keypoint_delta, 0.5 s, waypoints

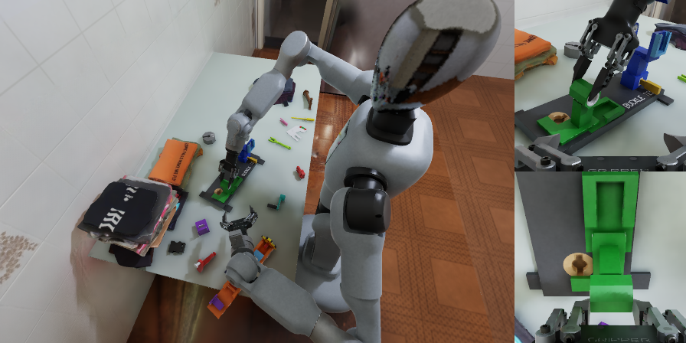R -148 939 575, -26 86 -44, 86 0 -51, 40. L -81 895 433, -14 41 90, 96 -16 22, 102. Camera 1041, 0 82 57, 100 0 0

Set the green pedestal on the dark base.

R506500512534498477464498518 L500500500500500500500500500
